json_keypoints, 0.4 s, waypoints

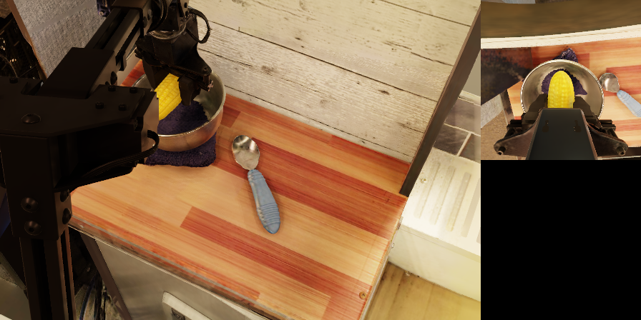R 374 132 81, 3 0 -100, -10 -99 0, 30. Camera 4 -128 615, 49 24 -84, 43 -90 0
{"arm": {"points": [370.8, 131.6, 200.8, 376.9, 156.4, 80.9, 371.9, 106.8, 80.8]}}

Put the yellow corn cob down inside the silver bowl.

{"arm": {"points": [371.4, 130.6, 182.6, 375.4, 147.2, 62.6, 371.7, 113.1, 62.7]}}
